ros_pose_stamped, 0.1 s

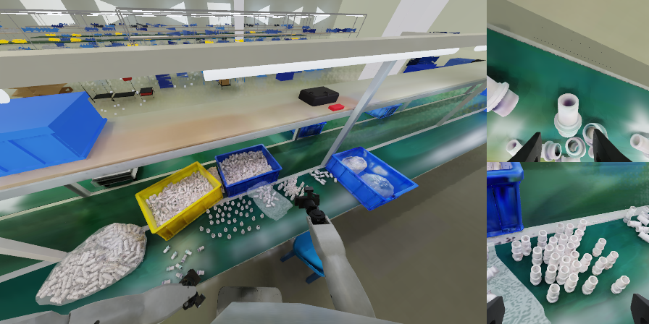R 600 -312 228, 89 -9 -44, -1 -99 16, 89. L 201 342 43, 27 31 -91, -76 65 0, 36. Base. Camera 157 61 980, 69 0 -72, 1 -100 1
right_pose: {position: {x: 0.6000, y: -0.3120, z: 0.2283}, orientation: {x: 0.849, y: 0.037, z: 0.522, w: 0.074}}
right_gripper: {position: 0.0890}
left_pose: {position: {x: 0.2008, y: 0.3418, z: 0.0429}, orientation: {x: -0.408, y: 0.889, z: 0.087, w: 0.191}}
left_gripper: {position: 0.0363}
base: {forward: 0.0000, left: 0.0000, turn_left: 0.000}

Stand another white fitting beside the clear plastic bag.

right_pose: {position: {x: 0.5997, y: -0.3120, z: 0.2284}, orientation: {x: 0.849, y: 0.037, z: 0.521, w: 0.074}}
left_pose: {position: {x: 0.1993, y: 0.3452, z: 0.0379}, orientation: {x: -0.408, y: 0.888, z: 0.092, w: 0.191}}
left_gripper: {position: 0.0364}
base: {forward: 0.0000, left: 0.0001, turn_left: 0.000}
